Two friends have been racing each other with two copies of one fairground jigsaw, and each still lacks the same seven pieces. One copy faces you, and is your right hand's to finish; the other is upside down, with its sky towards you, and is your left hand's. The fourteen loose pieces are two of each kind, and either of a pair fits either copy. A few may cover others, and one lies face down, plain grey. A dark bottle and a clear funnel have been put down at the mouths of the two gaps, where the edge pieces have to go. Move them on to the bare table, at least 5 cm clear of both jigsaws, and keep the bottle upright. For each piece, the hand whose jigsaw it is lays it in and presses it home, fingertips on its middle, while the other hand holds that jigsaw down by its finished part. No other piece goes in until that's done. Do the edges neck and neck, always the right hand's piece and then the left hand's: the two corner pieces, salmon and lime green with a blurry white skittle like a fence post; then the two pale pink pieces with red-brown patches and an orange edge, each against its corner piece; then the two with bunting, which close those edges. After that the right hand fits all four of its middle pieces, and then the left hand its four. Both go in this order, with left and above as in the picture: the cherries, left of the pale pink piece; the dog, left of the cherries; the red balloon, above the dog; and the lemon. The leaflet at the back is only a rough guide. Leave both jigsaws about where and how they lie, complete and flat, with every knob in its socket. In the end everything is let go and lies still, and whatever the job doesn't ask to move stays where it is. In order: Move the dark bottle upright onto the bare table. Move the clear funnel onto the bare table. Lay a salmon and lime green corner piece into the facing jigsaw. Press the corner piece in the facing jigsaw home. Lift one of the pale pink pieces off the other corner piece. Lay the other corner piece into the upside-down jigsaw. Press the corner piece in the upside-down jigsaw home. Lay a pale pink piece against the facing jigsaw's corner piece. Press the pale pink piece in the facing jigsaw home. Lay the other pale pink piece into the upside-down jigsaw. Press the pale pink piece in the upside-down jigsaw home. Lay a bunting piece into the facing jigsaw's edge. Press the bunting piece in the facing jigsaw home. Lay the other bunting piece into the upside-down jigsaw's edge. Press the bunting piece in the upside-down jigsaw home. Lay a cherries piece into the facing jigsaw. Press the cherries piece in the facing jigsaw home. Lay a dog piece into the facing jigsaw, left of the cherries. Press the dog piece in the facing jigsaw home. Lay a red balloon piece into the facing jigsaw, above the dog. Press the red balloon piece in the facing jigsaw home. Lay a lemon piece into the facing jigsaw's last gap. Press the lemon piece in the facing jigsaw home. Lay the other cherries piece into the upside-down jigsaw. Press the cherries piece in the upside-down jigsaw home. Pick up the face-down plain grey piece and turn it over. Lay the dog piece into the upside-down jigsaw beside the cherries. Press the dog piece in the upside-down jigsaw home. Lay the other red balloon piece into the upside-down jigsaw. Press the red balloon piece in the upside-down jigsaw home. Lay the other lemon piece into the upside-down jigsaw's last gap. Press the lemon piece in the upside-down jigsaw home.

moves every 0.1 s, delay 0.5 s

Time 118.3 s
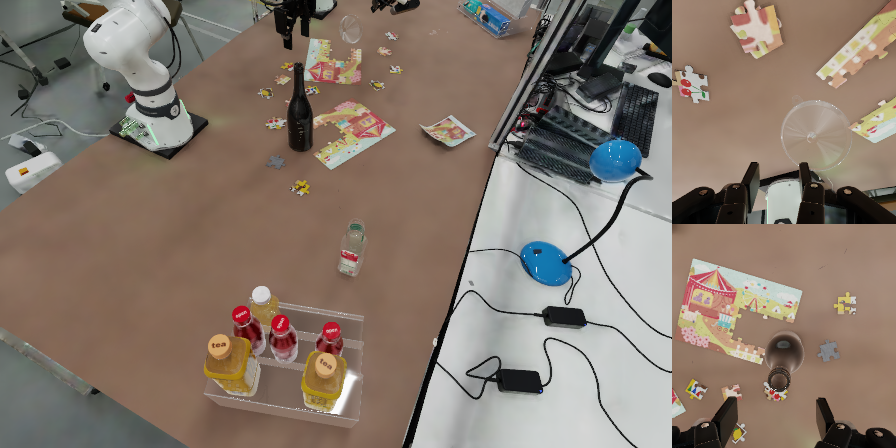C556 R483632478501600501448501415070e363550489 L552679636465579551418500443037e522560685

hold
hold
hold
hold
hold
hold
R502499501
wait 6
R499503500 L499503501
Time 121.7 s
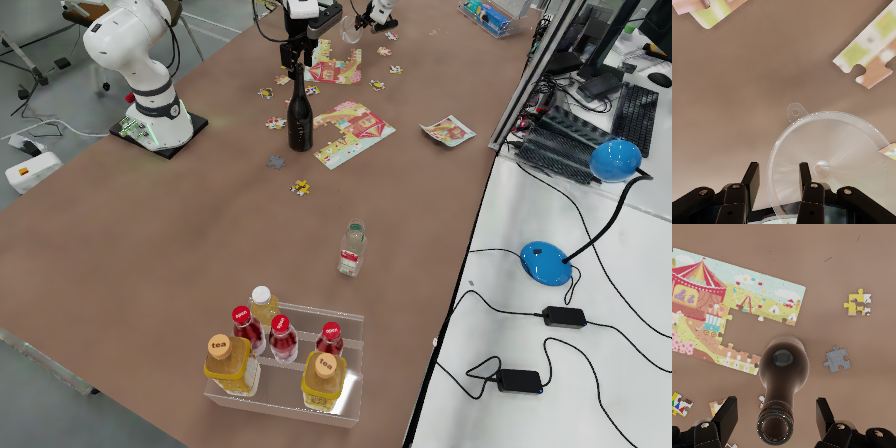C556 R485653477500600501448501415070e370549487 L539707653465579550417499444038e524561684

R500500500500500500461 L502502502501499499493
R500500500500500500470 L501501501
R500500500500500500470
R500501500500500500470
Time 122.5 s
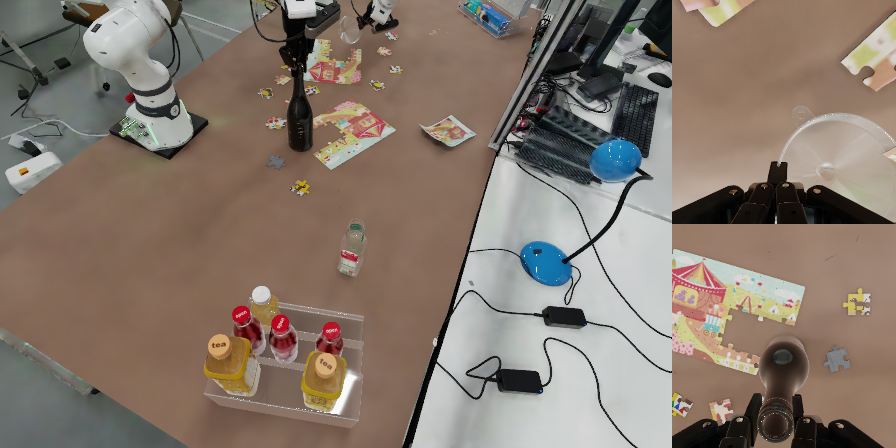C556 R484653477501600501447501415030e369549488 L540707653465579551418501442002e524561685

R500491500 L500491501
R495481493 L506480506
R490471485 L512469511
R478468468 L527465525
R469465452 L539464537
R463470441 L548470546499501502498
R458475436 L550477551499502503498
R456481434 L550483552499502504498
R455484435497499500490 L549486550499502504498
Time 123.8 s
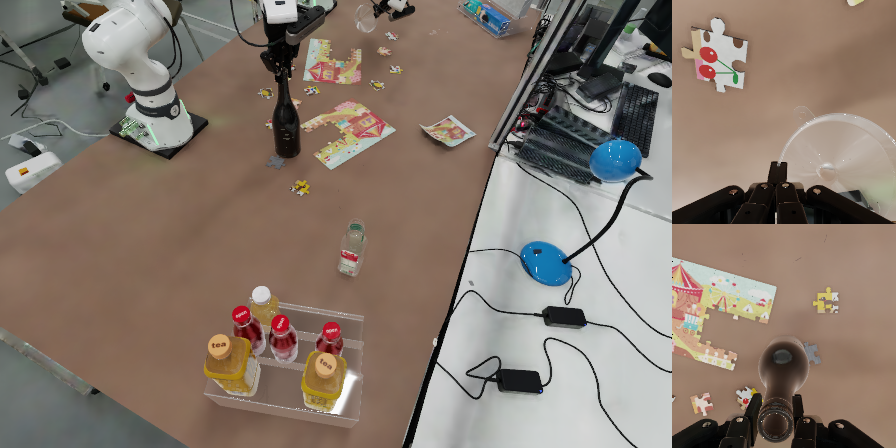C556 R473647460501600504447503416030e360551489 L559700669467579551419504441002e524558692

R457484435 L556497542499502504498
R457484434 L556500541499502504498
R457486435 L549506533499502504498
R458488434 L543511526499502504498
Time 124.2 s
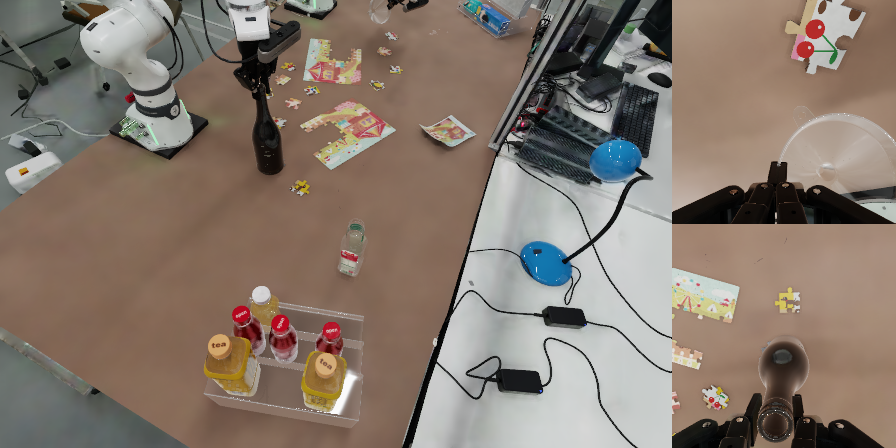C556 R461648442501600503447503416030e354553490 L575698687467579551419504441002e528558697

R464492441498499501490 L529514512498503504498
R470496445497499502490 L518515502498503503498
R483499458497499502490 L510512495498503503498
R493501469497499502490 L506509493498503503498
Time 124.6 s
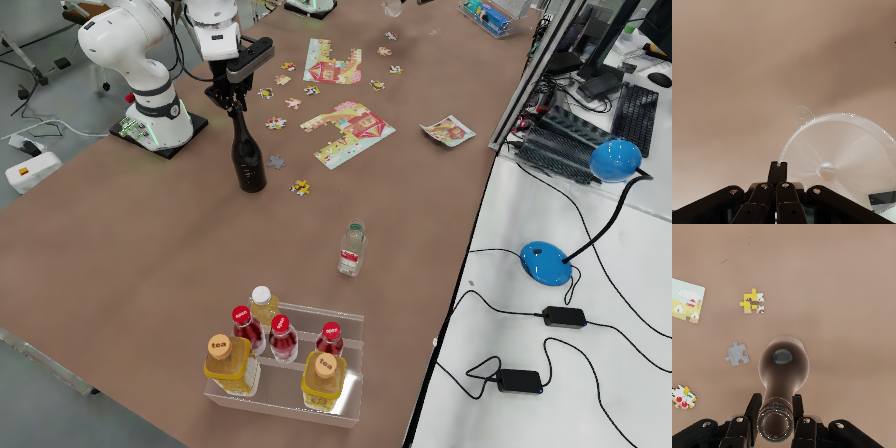C556 R448648424502600503447504415030e352553491 L592698702467579551420504441002e534561700

R499499478497499502490 L505505493498502502498
R501497482496499502490 L505503493498502502498
R501495483496500501490 L505502493498502502498
R500495484496500501490 L505501494498502502498
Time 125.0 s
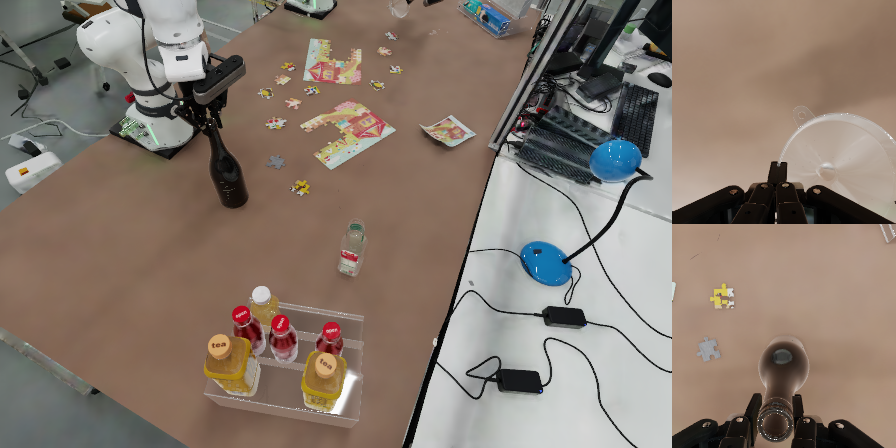C556 R437650410502600504447505415030e352553490 L599703709466579551420503441002e541565700

R500497484496500501490 L504501494
R500498484496500501490 L504501494
R500499484496500501490 L504502494
R500500484496500501490 L504502494
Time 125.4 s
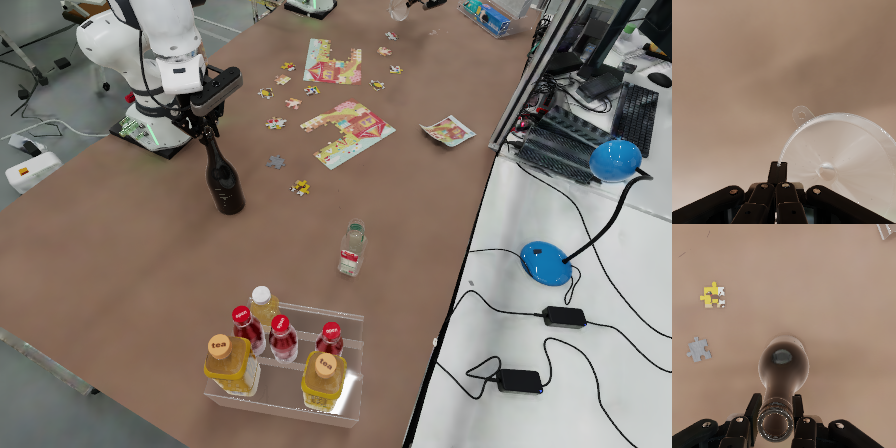C556 R436653408501600504447504415030e354552488 L599706709465578551419503441002e543567699

R500501484496500501490 L504503494
R499502485496500501490 L504503494
R499503485497500501490 L504503494
R499504485497500501490 L504503494
R498505486497500502490 L504503494
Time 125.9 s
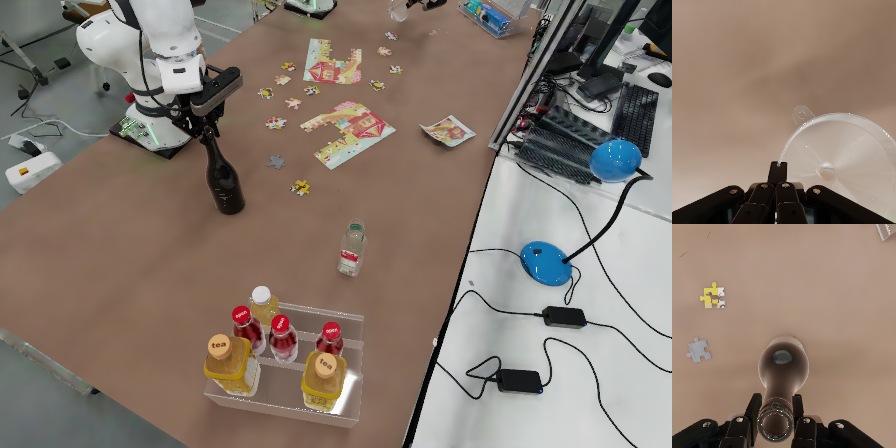C556 R436653407502600504447504415030e354552488 L600707709465578551419503441002e543568699

R498505486497500502490 L504503494
R498505486497500502490 L503502494
R498505486497500502490 L503502494
R498505486497500502490 L503502494
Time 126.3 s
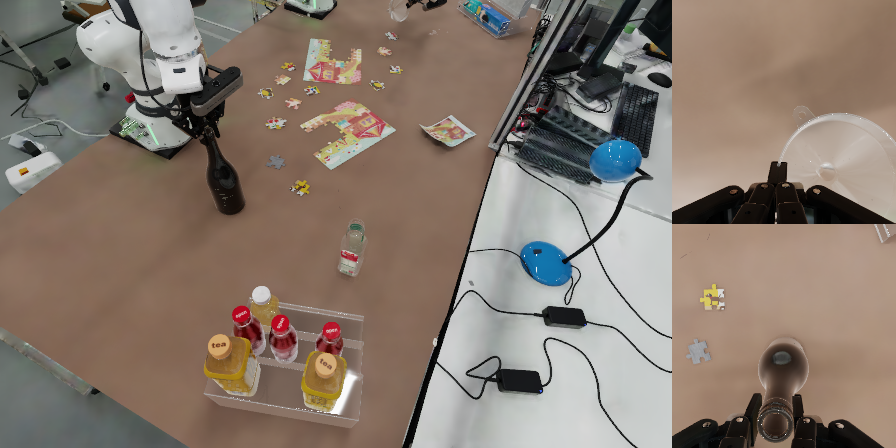C556 R436653407502600504447504415030e354552488 L600707709465578551419502441002e544568699

R498505486497500502490 L503502494
R497505487497500502490 L503502494
R496505488498500502490 L503502494
R496506489498500503490 L503502494
R496506489498499503490 L503502494
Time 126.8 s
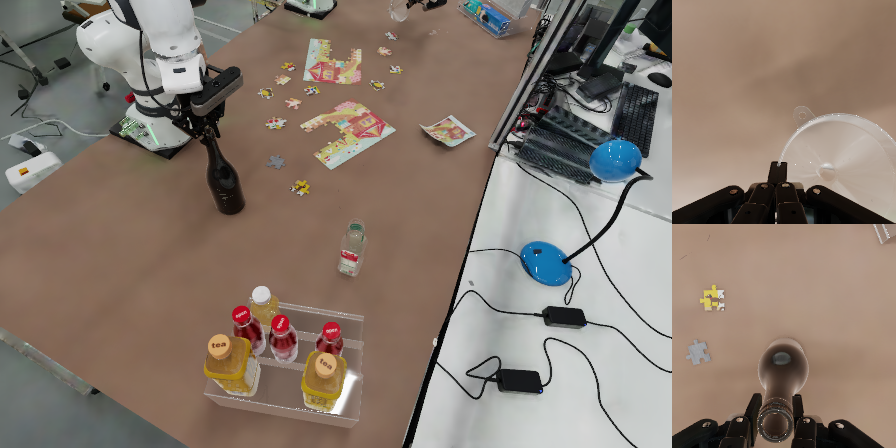C556 R436653407502600503447504415030e354552488 L600707709465578551418502442002e544568699

R496505489498499503540 L503502494499501501536
R496505489498499503540 L503501494499501501536
R496505489498499503540 L502501494499500501534
R496503490499500502533 L501498495499500501525
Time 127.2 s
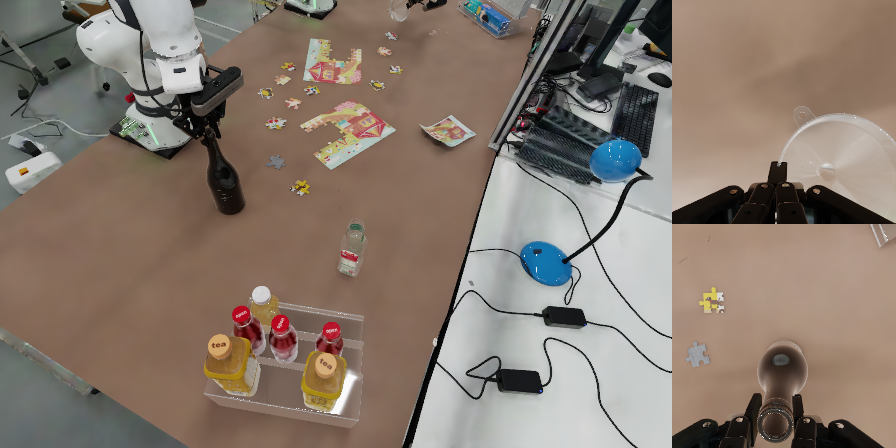C556 R437653406503600503447504415030e355552488 L600707709465578551418502442002e544568699

R496495493499500502524 L502491493499500501516
R498487495499500501515 L502486491499500501507
R502470500499499500506 L504475484
R504456505 L504464477
